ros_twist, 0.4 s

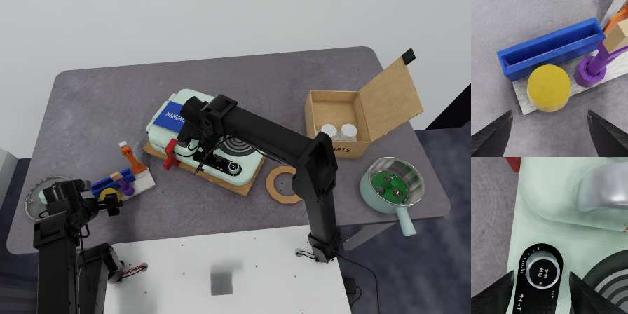R 293 6 137, 17 17 -97, 91 -41 8, 47. L 182 331 93, 57 3 -82, 4 -100 0, 65. Camera -146 -44 865, 50 -3 -87, -9 -100 -1

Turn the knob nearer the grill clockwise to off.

right_twist: {linear: {x: -0.001, y: -0.003, z: -0.059}, angular: {x: 0.00, y: 0.01, z: 0.00}}
right_gripper: {position: 0.023}
left_twist: {linear: {x: 0.000, y: 0.000, z: 0.000}, angular: {x: 0.00, y: 0.00, z: 0.00}}
left_gripper: {position: 0.066}
